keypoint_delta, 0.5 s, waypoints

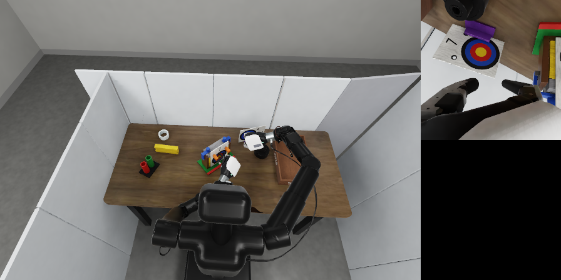R 223 1064 742, -14 68 72, -87 26 -42, 35, tips -5 113 184, -5 167 179, -14 122 115, -33 124 111, -52 127 109. L 84 1134 632, -24 64 73, 77 -34 55, 27, tips 9 119 180, 7 164 176, 17 124 115, 36 124 110, 55 128 108. Camera 1253, -1 82 57, 100 1 0

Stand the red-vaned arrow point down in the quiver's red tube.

R500498501500501498508499503 L496507512498502498504499503
